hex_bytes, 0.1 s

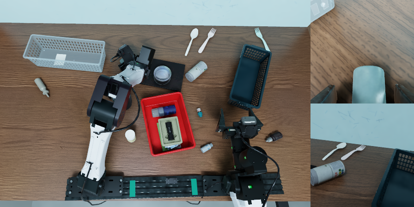R 293 703 238, 1 4 100, 99 -11 -1, 92. L -130 875 533, -52 62 59, 76 1 66, 46. Camera 891, 2 93 36, 100 -2 0

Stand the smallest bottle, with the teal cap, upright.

80080080080080080000080080080080080080080D
